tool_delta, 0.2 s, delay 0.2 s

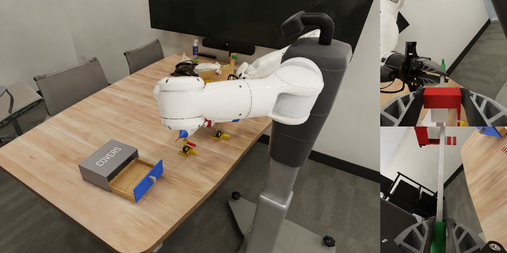R 236 556 959, -26 29 -92, -47 80 38, 14. L 133 489 894, 82 39 42, 18 51 -84, 38. Camera 744, 0 56 83, 100 0 0

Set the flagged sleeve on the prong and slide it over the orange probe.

R500500500500500500486 L500500500499500501516
